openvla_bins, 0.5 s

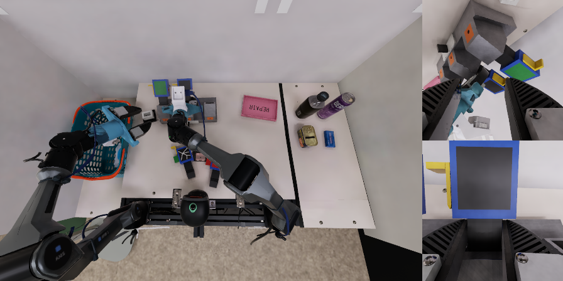R -113 -185 676, -2 -63 78, 100 -3 1, 36. L -266 -90 580, 48 -45 75, -61 -79 -8, 48. Camera 698, -1 -28 -96

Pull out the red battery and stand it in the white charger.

129 125 125 128 128 128 158 128 128 128 128 128 128 132
